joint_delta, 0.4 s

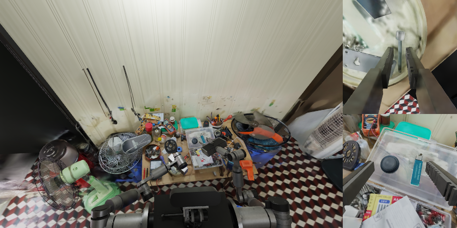R joints 126 -87 -95 -103 19 87 -15, 533 -190 253, 74 30 -60, 44 -90 8, 62. L joints -118 -115 150 -67 -12 99 -18, 386 16 56, 4 -4 -100, -73 -68 -1, 15. Camera -68 65 1294, 65 -1 -76, -4 -100 -2

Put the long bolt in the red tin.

R491500499500501491500501 L518490477511534492522496
